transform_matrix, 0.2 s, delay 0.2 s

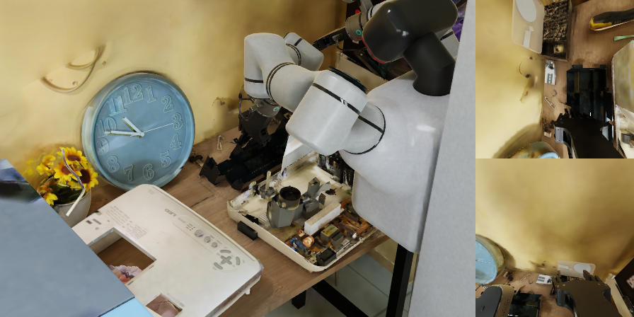R 502 -220 219, 78 13 -61, 15 -99 -2, 64. L 475 0 62, 44 3 -90, -90 -5 -44, 20. Camera -659 922 1116, 63 -49 -60, -62 -78 0
right matrix: 0.606 0.155 0.781 0.502 0.082 -0.988 0.132 -0.220 0.791 -0.016 -0.611 0.219; gripper: 0.064
left matrix: 0.062 -0.897 0.438 0.475 -0.998 -0.055 0.030 0.000 -0.003 -0.439 -0.898 0.062; gripper: 0.020

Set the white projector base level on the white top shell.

right matrix: 0.679 0.148 0.719 0.468 0.082 -0.989 0.127 -0.213 0.729 -0.027 -0.684 0.209
left matrix: 0.089 -0.897 0.434 0.449 -0.996 -0.083 0.031 0.003 0.008 -0.435 -0.900 0.109; gripper: 0.023
